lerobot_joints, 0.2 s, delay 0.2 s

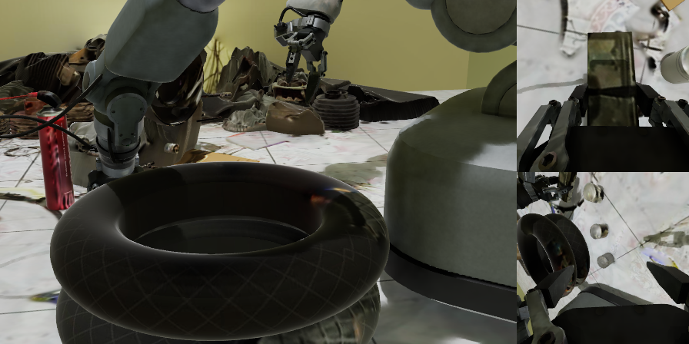R joints -20 38 -50 115 134 -26 42, 288 -13 237, -2 53 -85, 4 -84 -53, 101. L joints 35 -42 32 -68 -42 25 17, 488 289 44, 37 -28 -89, -61 -80 0, 55. Camera -277 1074 475, 49 -82 -31, -86 -51 0
{"right_j1.pos": -20.2, "right_j2.pos": 37.8, "right_j3.pos": -49.7, "right_j4.pos": 115.1, "right_j5.pos": 133.9, "right_j6.pos": -26.4, "right_j7.pos": 41.8, "right_grip.pos": 100, "left_j1.pos": 35.2, "left_j2.pos": -41.7, "left_j3.pos": 32.3, "left_j4.pos": -67.6, "left_j5.pos": -41.9, "left_j6.pos": 25.0, "left_j7.pos": 16.8, "left_grip.pos": 55}

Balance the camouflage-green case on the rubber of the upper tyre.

{"right_j1.pos": -20.2, "right_j2.pos": 37.8, "right_j3.pos": -49.7, "right_j4.pos": 115.1, "right_j5.pos": 133.9, "right_j6.pos": -26.4, "right_j7.pos": 41.8, "right_grip.pos": 100, "left_j1.pos": 35.2, "left_j2.pos": -41.5, "left_j3.pos": 32.1, "left_j4.pos": -67.9, "left_j5.pos": -42.1, "left_j6.pos": 25.0, "left_j7.pos": 16.5, "left_grip.pos": 35}
